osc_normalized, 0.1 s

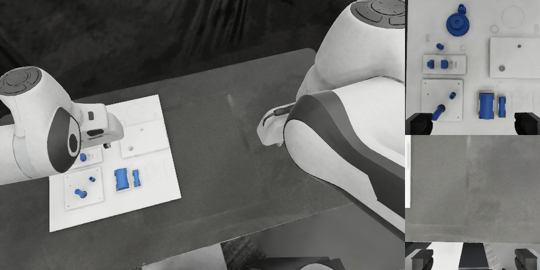R 325 -249 316, -4 -1 -100, -1 -100 1, 77. L 496 212 179, 1 1 -100, -3 -100 -1, 75. Camera 167 8 790, 41 -12 -90, -30 -95 -1

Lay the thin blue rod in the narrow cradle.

[0.000, 0.000, 0.000, 0.000, 0.000, 0.000, -0.99, 0.000, 0.000, 0.000, 0.000, 0.000, 0.000, -1.00]
